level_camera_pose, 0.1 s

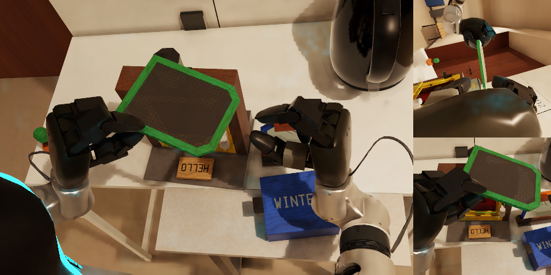R -23 455 266, -95 -22 22, 25 -96 14, 33, tips -30 63 127, -28 104 123, -56 44 54. L -170 419 265, 91 11 41, 10 -99 3, 5, tips 6 80 128, 0 90 129, 43 41 59. Camera 708, -17 86 48, 98 20 0
R494614317405478522525404514033t500500500i500500500m500500500 L458605316591511541510401503005t500500500i500500500m500500500

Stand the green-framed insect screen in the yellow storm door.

R492613316405475519528405511029i500501500 L459605317590507544507400502000i500501500
